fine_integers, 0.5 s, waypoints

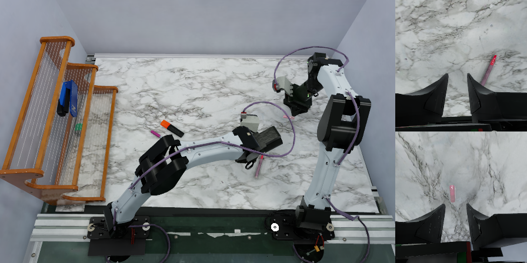R 439 -339 54, 7 34 -94, 98 -19 0, 46. L 243 -111 55, 55 -3 -84, -8 -100 -1, 38. Camera -165 39 951, 49 0 -87, 0 -100 0
43881,-33933,5384,-22317,-18390,-4014,4551,24296,-11128,5532,29957,-1231,8954,3804

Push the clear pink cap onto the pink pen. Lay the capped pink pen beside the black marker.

43877,-33935,5384,-22303,-18389,-4032,4616,22787,-17322,5818,28534,-3867,7796,3886
